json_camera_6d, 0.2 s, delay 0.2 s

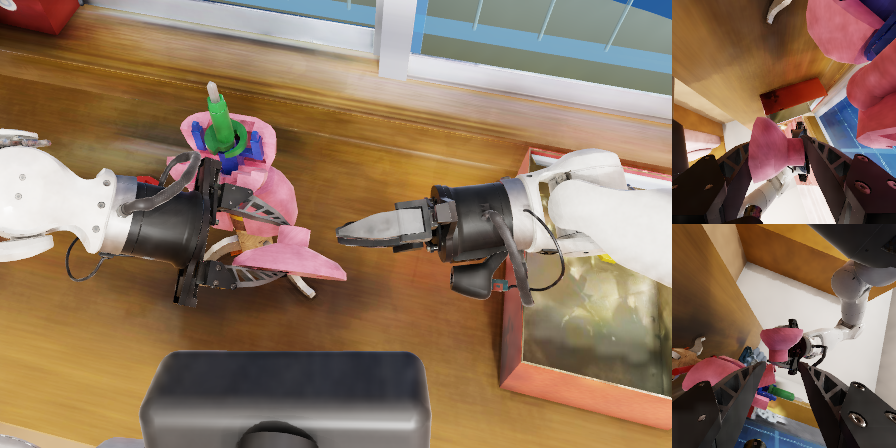R 16 6 650, -99 13 1, -3 -16 -99, 44. L -59 27 660, 87 19 45, 13 -98 15, 47. Camera 854, -1 -49 -87
{"right": {"position": [0.016, 0.006, 0.650], "rotation": [0.127, 0.979, -0.159, -0.027, -0.156, -0.987], "gripper": 0.044}, "left": {"position": [-0.059, 0.027, 0.660], "rotation": [-0.466, 0.071, 0.882, 0.134, -0.979, 0.150], "gripper": 0.047}}

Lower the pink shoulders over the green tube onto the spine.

{"right": {"position": [0.016, 0.006, 0.650], "rotation": [0.126, 0.979, -0.158, -0.026, -0.156, -0.987], "gripper": 0.045}, "left": {"position": [-0.054, 0.026, 0.657], "rotation": [-0.458, 0.063, 0.887, 0.150, -0.978, 0.147], "gripper": 0.001}}
